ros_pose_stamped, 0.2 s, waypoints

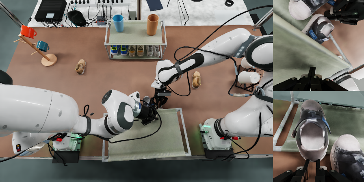R 148 -137 34, -76 4 -65, -7 99 13, 16. L 49 -92 207, -15 -69 -71, 78 -53 34, 0. Camera -50 18 932, 35 1 -94, -1 -100 -1
right_pose: {position: {x: 0.1479, y: -0.1373, z: 0.0342}, orientation: {x: 0.058, y: -0.908, z: -0.046, w: 0.413}}
right_gripper: {position: 0.0161}
left_pose: {position: {x: 0.0486, y: -0.0918, z: 0.2070}, orientation: {x: 0.844, y: 0.378, z: -0.226, w: 0.305}}
left_gripper: {position: 0.0000}

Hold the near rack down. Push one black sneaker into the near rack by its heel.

right_pose: {position: {x: 0.1440, y: -0.1351, z: 0.0353}, orientation: {x: 0.056, y: -0.906, z: -0.050, w: 0.416}}
right_gripper: {position: 0.0164}
left_pose: {position: {x: 0.0497, y: -0.0889, z: 0.1962}, orientation: {x: 0.847, y: 0.385, z: -0.219, w: 0.294}}
